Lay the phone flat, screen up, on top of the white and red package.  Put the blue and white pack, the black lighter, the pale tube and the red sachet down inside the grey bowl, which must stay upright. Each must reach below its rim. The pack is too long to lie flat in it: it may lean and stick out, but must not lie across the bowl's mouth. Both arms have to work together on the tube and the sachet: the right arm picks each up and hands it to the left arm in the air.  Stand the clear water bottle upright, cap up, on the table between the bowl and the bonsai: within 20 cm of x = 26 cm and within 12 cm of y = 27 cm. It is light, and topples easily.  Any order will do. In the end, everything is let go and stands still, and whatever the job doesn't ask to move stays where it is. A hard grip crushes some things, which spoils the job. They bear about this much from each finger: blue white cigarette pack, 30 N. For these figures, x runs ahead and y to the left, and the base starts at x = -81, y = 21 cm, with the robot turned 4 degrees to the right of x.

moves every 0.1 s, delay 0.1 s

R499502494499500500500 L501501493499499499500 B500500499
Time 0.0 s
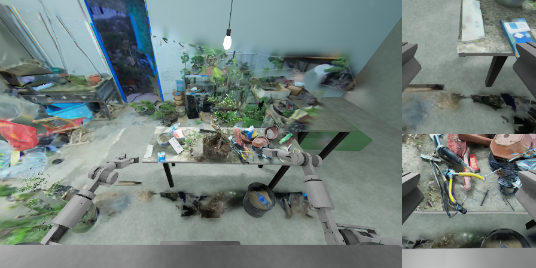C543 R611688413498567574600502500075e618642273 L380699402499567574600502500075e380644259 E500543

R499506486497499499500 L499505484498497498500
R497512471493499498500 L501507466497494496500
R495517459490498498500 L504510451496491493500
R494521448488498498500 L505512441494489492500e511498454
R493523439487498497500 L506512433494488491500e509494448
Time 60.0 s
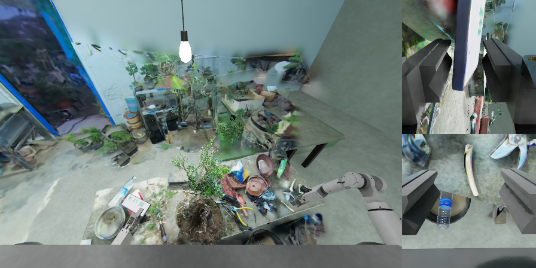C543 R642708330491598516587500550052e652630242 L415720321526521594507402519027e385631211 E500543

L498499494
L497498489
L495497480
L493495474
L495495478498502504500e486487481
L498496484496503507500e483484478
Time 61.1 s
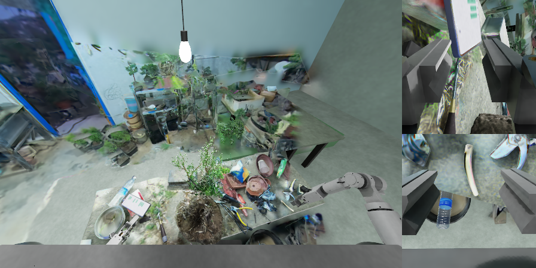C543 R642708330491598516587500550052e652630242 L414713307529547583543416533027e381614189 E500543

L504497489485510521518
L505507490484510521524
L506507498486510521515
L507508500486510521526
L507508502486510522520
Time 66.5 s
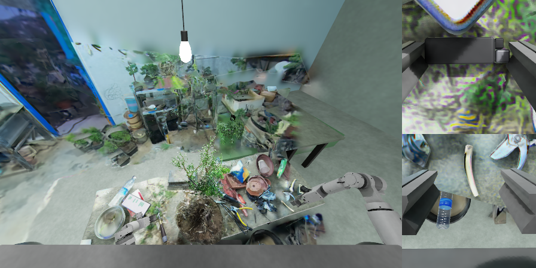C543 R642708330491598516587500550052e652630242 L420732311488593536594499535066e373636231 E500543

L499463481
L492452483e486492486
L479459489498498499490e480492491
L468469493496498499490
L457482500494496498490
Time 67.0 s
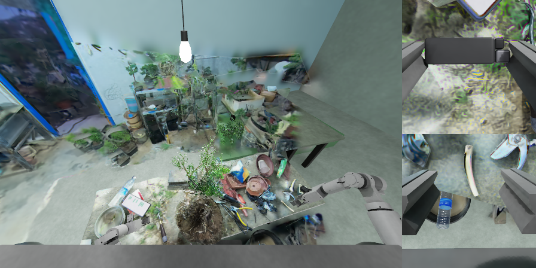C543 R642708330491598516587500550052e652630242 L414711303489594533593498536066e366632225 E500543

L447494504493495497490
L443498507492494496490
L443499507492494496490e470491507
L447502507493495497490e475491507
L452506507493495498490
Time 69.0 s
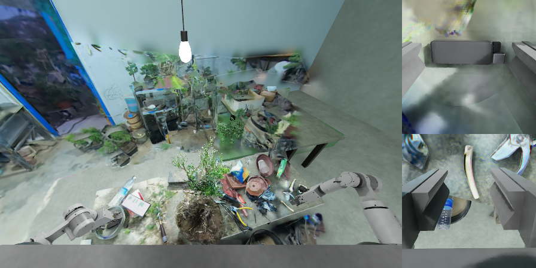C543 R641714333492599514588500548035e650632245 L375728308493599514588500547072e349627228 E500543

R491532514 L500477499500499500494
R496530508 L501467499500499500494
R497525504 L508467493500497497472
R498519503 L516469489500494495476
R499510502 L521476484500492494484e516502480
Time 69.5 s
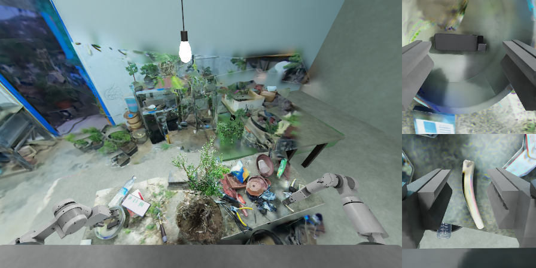C542 R639728337493599513589501546031e645635251 L378712306496599514586496551040e349626225 E500543

R499503500 L524482483501491494500e521502475
L518489486501493495500
L512493491501496497500
L506497496
L501500499
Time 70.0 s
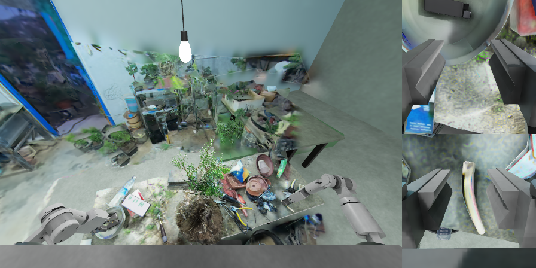C543 R638729337493599512589501546031e644635251 L386706300502599515580489560039e354626218 E500543

L500500500
hold
R500502500
R501504500500499500500
R501505500500498499500
R500503500
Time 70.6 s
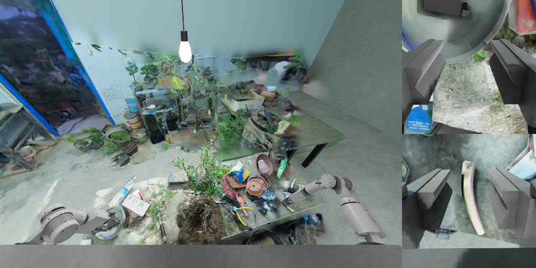C543 R639730337493599512588500548031e644635251 L386706300502599515579489560039e355626218 E500543

R500503500
R500505500
R500505500500499500500
R500505500
R500505501
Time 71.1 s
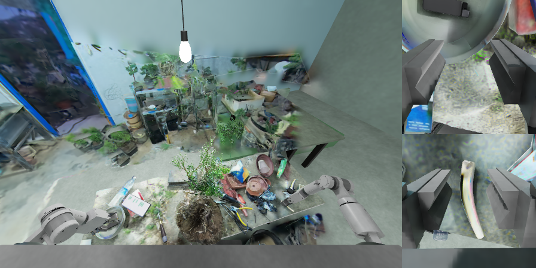C543 R639731337493599512587500549031e644635252 L386706300502599515579489560039e355626218 E500543

R499505501
R499504501
R500504500
R500505500
R500505500
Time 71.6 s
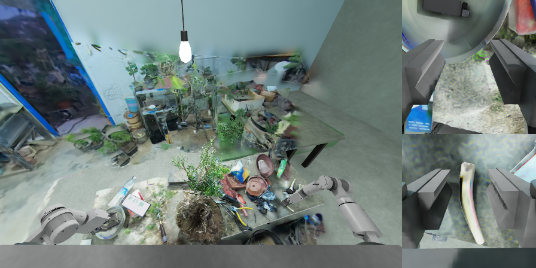C543 R638733338493599512587500549031e643636252 L386706300502599515579489560039e355626218 E500543

R500503500
R500501500500500500476
R500501500500500500476
R500501500500500500486
R500501500500500500491
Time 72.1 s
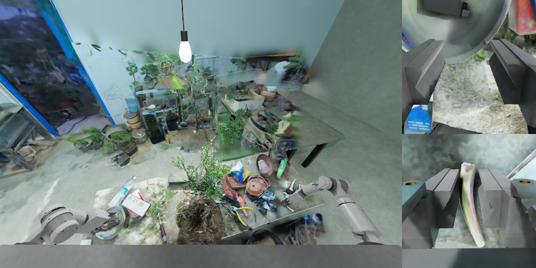C543 R638734338493599512587500549017e643636252 L386706300502599515579489560039e354626218 E500543

R500501500500500500491
R500500500500500500491
hold
hold
hold
hold
R500499500
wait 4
R500494499 L506499499500501498500
R501488498 L513498498501503496500
R502477497 L527495496504508491500
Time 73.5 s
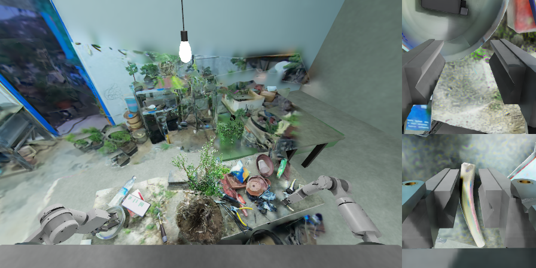C543 R638732338493599513587500549017e644635251 L389705300505599516580487559039e354624216 E500543

R503468496 L540492494505512487500
R505458491 L552487491506515484493
R507452486 L559484491507517482493
R498457485499501502490 L563484491507517481493
R487464485499503504490 L564484490507517481500e489490499
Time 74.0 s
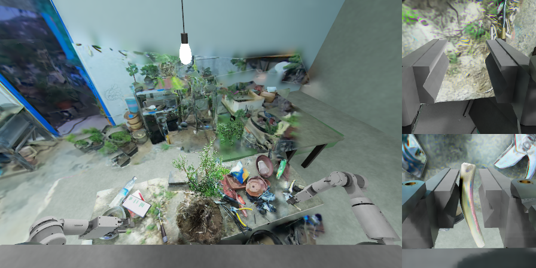C543 R639715334492599512588501548017e647636248 L418703297540589521584455530032e350621212 E500543

R466469485498506509490 L566482490507516482500e495497504
R449475484497508513490 L568481490506514484500
R440477485497509514490 L569480490505512487500
R438479486497509514490 L568480491504510489500
R435481485497509515490 L570479491503507491500
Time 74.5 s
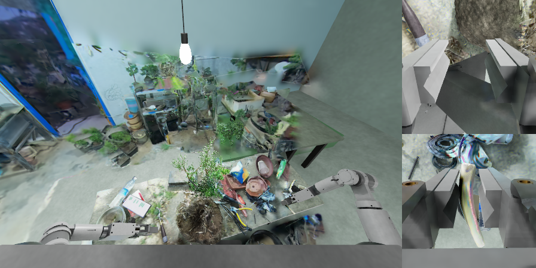C543 R614702326473596510591522534017e640638244 L453694291567573515573432503032e353624215 E500543

R435482484497509515490 L569478491502505493500
R435484484497508514490 L569477491502504496500
R435487484497508513490 L569476492502503497500
R436490483497507512490 L567478493501502497500
R434492481497507511490 L565481492
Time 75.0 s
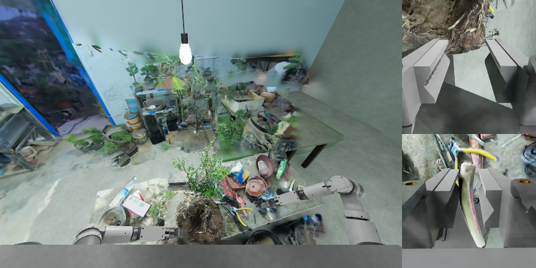C543 R580695317451587511587547518017e622641236 L490683286574566513567426497032e374633218 E500543

R434494481498507511490e466494471 L552494497501501499500e528509518
R434496480498507511490e471491468 L541507501e510510527
R436496481498506510490 L524511503
R435496480497506510490 L515509502
R435496480497507511490e480486470 L507504502e492504517
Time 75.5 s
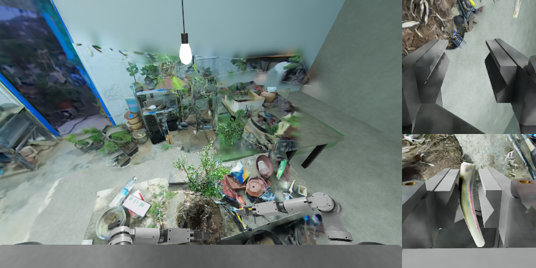C543 R545692308437576515577563506017e604637222 L508685285574566512567426496032e386638224 E500543

R435496481498507511490e488485471 L502500501e485504520
R446497483498505508490
R454497485498505507490
R469497491499504505490e504494490 Le491501512
R481498493499502503490e519501498 Le489501515
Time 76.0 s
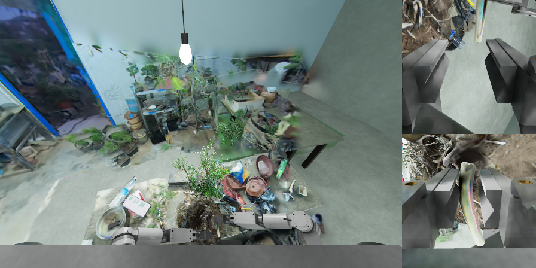C543 R518690300428566519567574495017e596632210 L509685284574566512567426497032e384639229 E500543

R492500497
R498500499
hold
hold
hold
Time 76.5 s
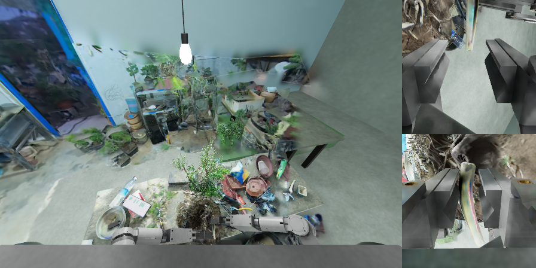C543 R517691300428566519567574495017e599632210 L509685285574566512567426496032e382640231 E500543

hold
hold
hold
hold
L506504502
L511508505
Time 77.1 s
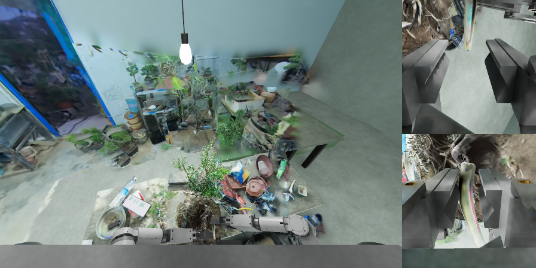C543 R517691300428566519567574495017e599632210 L510686285574566513567426495032e383640233 E500543

L515512506
L518513506e506504521
L515511504e502504522
L512509504
L506504502501500500474
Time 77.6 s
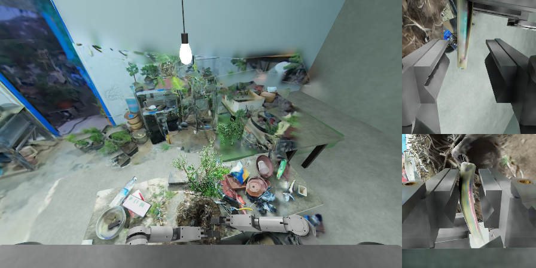C543 R517691300428566519567574495017e599632210 L517693288574566512567426496032e386642240 E500543

L502500500500500500474
L500499500500500500485e494501511
Le494501510
hold
hold
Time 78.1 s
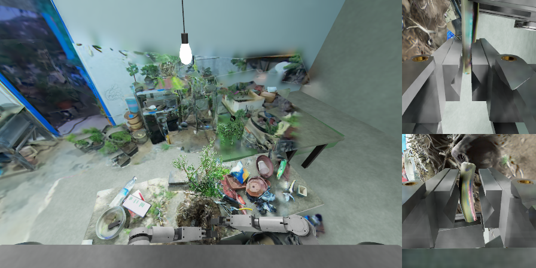C543 R517691300428566519567574495017e600632210 L518693288574566513567426495006e385642243 E500543

hold
L500500500500500500505
R500499500500500500520
R500499500500500500520
R505495499500500500516e525505506 Le495500510
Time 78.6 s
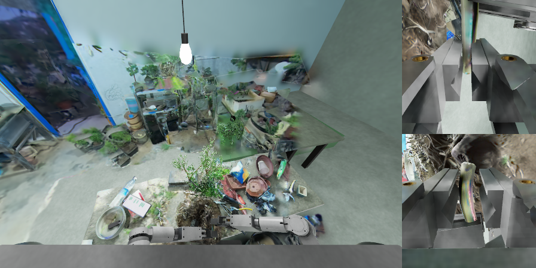C543 R517691300428566519567574495031e602632210 L518693288574566513567426495006e385642243 E500543

R510491497e534505506 Le494500512
R521485497501499499508
R528480498500499498508
R535489509501498493510e527507517 L495495499
R539499520502498489507e525513531 L491491498e486499509
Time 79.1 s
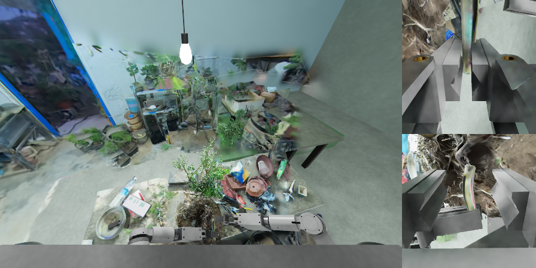C543 R528684299430569518569572495041e613635216 L518691288575565513566425495006e382642245 E500543

R546507531502497484515 L479483497e478497505
R551511539502496480513 L467476495
R550515544503496479509 L453482498498499505500
R547517544503496479500 L441492501497497509500
R540522542503496480500 L434504506496496512500e474492493
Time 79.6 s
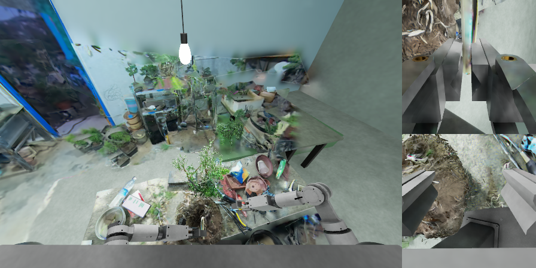C543 R553691319456588518590544503055e620642240 L498683287570570513571429498006e374640241 E500543

R535527543503496479500 L427513508495495515500e494493468
R527531540503496479500 L428513509494494516500
R522534541503496480500 L427514508493493516500
R517531536502497482500 L428512510495494516500e574480434
R514530533502497484500 L421517499490490516500e577483458
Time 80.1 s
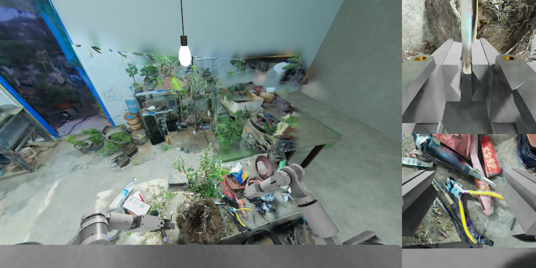C542 R572712343491598520599507510055e622644264 L464693297546588512588453510006e384637228 E500543

R509519523502497489500 L424513507493492516500
R506511515501498493500 L433511510494492514500e500508518
R502505506500499497500 L430512514496495515500
R500500501 L430513514497496514500
L431514513497495512500e450504522
